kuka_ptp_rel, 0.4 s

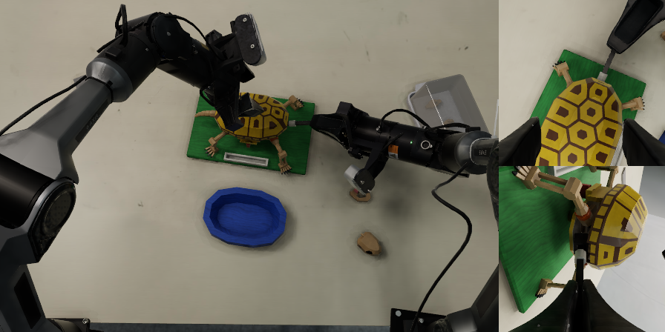R joints 0 116 -41 -74 -61 -75, 355 -115 81, 40 82 -41, 9 41 91, 6. L joints -25 115 -91 -36 55 70, 379 0 149, 8 -56 -82, -97 -22 5, 59. Camera 7 -7 865, 33 1 -94, 0 -100 -1

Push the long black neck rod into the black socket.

R: PTP_REL {A1 1.26, A2 0.63, A3 -0.23, A4 1.46, A5 0.31, A6 -0.52}
R: GRIP(0.0)
L: GRIP(59.9)
